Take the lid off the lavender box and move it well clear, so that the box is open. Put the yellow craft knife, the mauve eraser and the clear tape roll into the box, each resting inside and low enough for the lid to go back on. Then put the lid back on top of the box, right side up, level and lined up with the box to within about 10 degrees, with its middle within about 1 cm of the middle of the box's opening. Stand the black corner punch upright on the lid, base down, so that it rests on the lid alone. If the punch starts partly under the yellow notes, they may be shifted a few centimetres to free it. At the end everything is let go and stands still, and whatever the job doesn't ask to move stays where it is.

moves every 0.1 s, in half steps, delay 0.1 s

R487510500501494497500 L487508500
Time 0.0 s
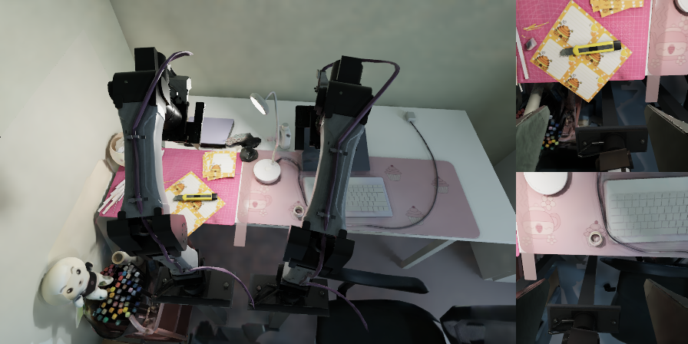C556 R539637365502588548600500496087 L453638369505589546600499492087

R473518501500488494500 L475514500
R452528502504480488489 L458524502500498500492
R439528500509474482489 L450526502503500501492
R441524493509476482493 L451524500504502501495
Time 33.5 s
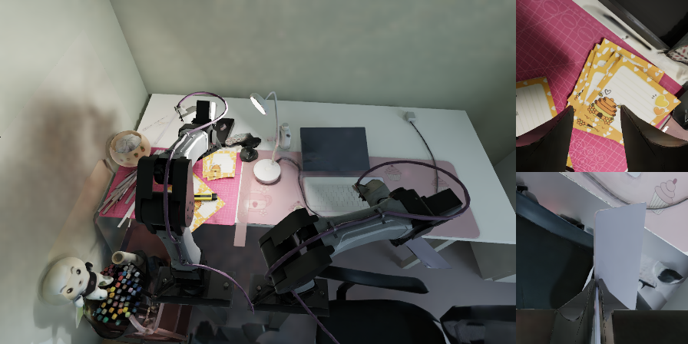C556 R593675327521588542579460546003 L455689402470578556582491557042

L469496434509436489500
L472498436509438490500
L472500436509438490500
L472504436508438491500
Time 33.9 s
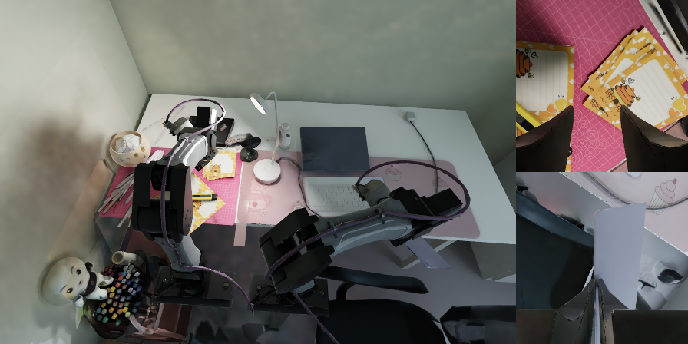C556 R593675327521588542579460546003 L452691392461581544562487578042

L472506438508438491500
L471506438510438492500
L471506438510438492500
L470504443510442492500
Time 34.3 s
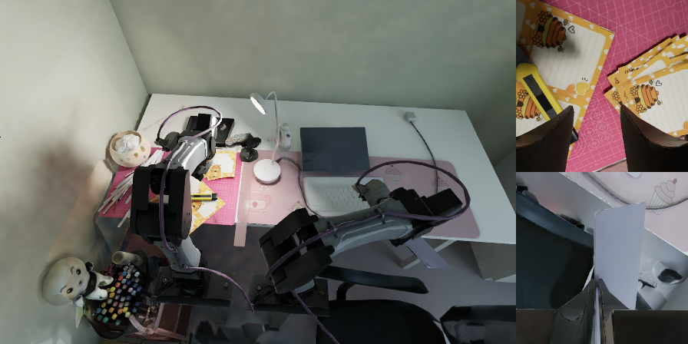C556 R593675327521588542579460546003 L450694383455584530537486592042

L473500457511454496500
L472500461509460497500
L472500461506462500500
L471502459504466501500
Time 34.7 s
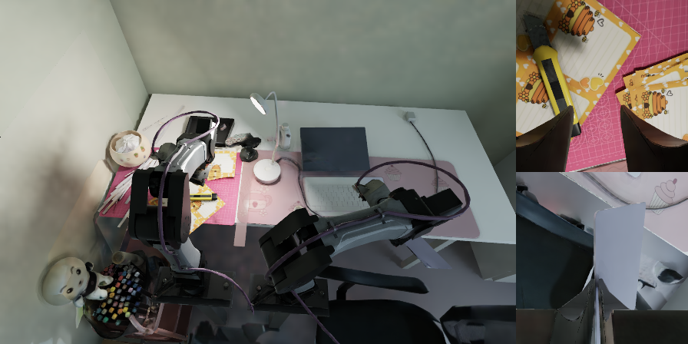C556 R593675327521588542579460546003 L450695378454586523517483597042

L473502463506470500500
L471500465504472501500
L473498465504474501500
L476500466504474501500
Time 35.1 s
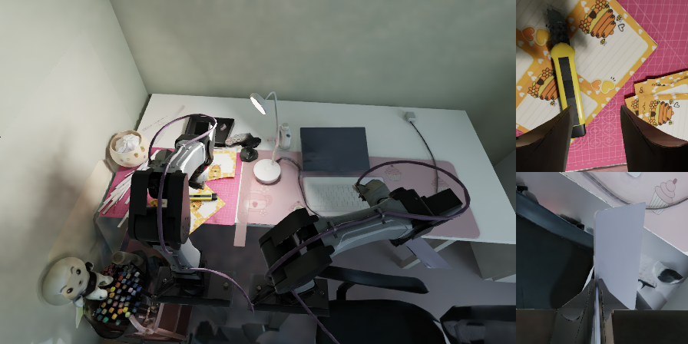C556 R593675327521588542579460546003 L448696375453586517505483598042

L476500468504478501500
L478500472503482501500
L479498475503488501500
L482496477503490503500
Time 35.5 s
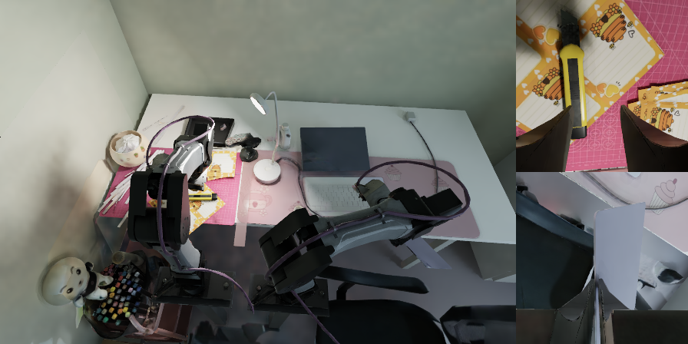C556 R593675327521588542579460546003 L447696373453587514498482598042

L482496479503492503500
L484498478501494504500
L484498478501494504500
L484496484501494504500
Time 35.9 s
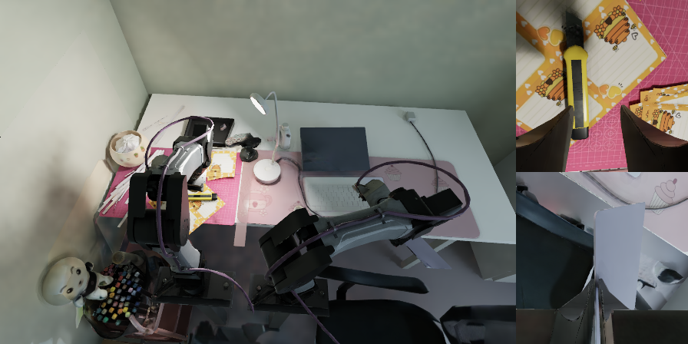C556 R593675327521588542579460546003 L447696372453587514496482598042

L489498491
L492500494
L496500495
hold
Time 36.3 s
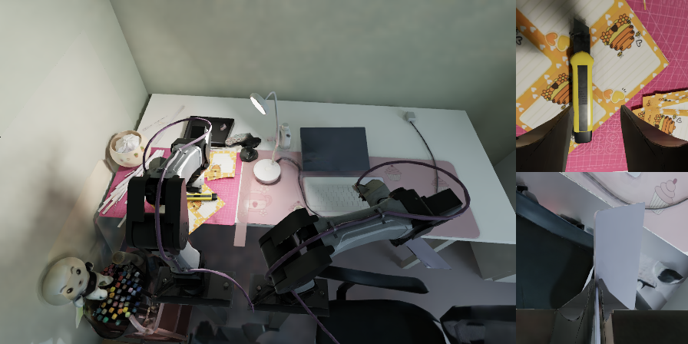C556 R593675327521588542579460546003 L445696371451586513494481598042

hold
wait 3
L501512502496502499500
L501524502489502499500
L501540504483504499500
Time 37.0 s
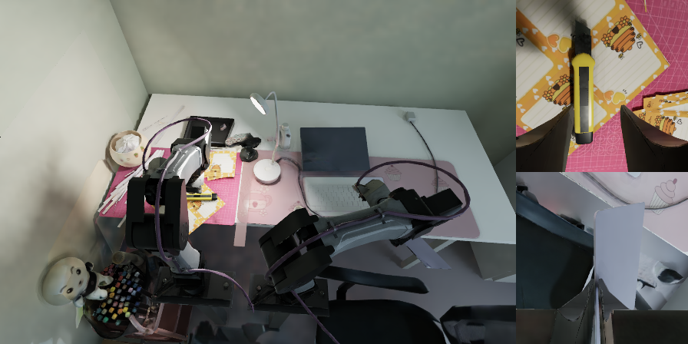C556 R593675327521588542579460546003 L445696370451586513494482598042

L501552504479504501500
L503548508479506501500
L504528511487506500500
L503520514491504499500
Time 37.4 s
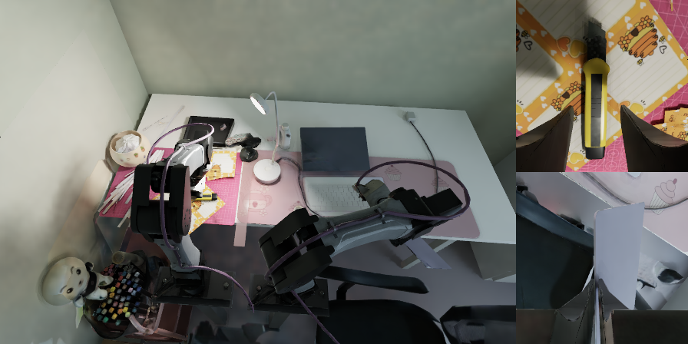C556 R593675327521588542579460546003 L445703368450587503494493600042

L503516516494504500500
L503518516494504500500
L503518516494504500500
L502514518496504499500
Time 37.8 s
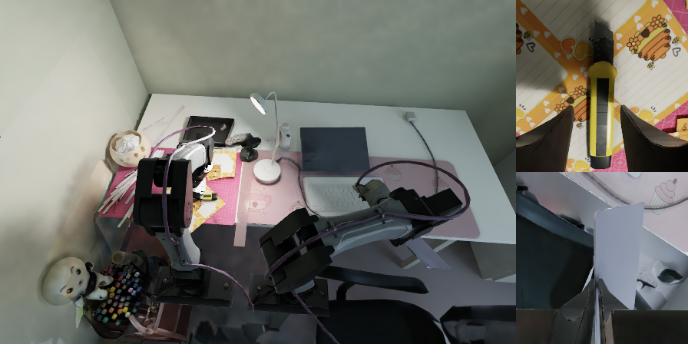C556 R593675327521588542579460546003 L445706367450587499494497600042

L502514518496504499500
L504516518496504499500
L504512518496504499500
L502508518
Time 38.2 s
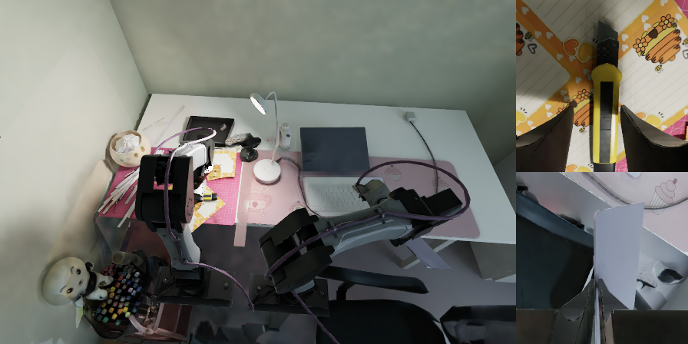C556 R593675327521588542579460546003 L445708367450587496495501600042

L503504520
L503502522
L503502522
L503502520
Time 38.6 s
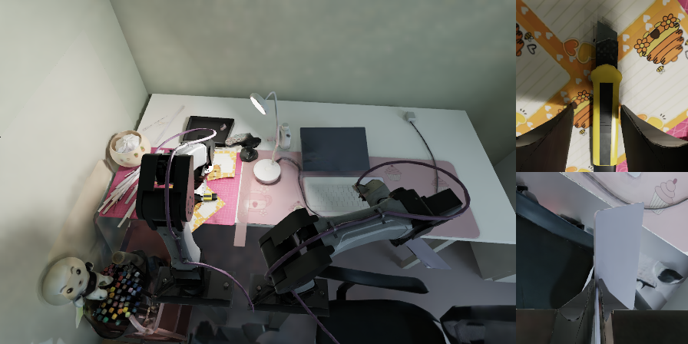C556 R593675327521588542579460546003 L445709367450587496495502600042

L503502514
L503502509500502500460
L502500506500502500460
L503500503500502500476
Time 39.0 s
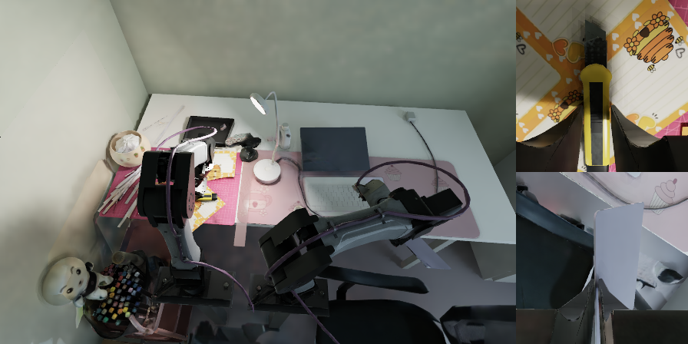C556 R593675327521588542579460546003 L445709369450587496496502600024

L503500501502502499476
L503500501502500499476
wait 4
L501484504506500500490
L500468506515500499490
L499430517529500499490
